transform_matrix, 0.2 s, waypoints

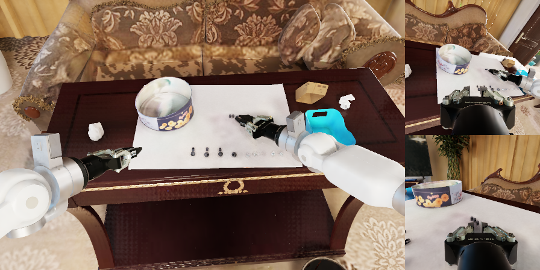R 807 -102 14, 74 61 -30, 64 -77 0, 16. L 566 197 169, 71 -50 -50, -36 -86 37, 24. Camera 86 58 765, 66 -3 -75, -5 -100 0
right matrix: 0.236 0.636 0.735 0.807 0.192 -0.772 0.606 -0.102 0.953 -0.001 -0.304 0.014; gripper: 0.016
left matrix: 0.613 -0.355 0.706 0.566 0.081 -0.860 -0.503 0.197 0.786 0.366 -0.498 0.169; gripper: 0.024

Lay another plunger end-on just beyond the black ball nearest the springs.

right matrix: 0.236 0.635 0.736 0.809 0.194 -0.773 0.605 -0.103 0.952 0.000 -0.305 0.013; gripper: 0.000
left matrix: 0.610 -0.356 0.707 0.567 0.077 -0.862 -0.501 0.197 0.788 0.360 -0.499 0.169; gripper: 0.025
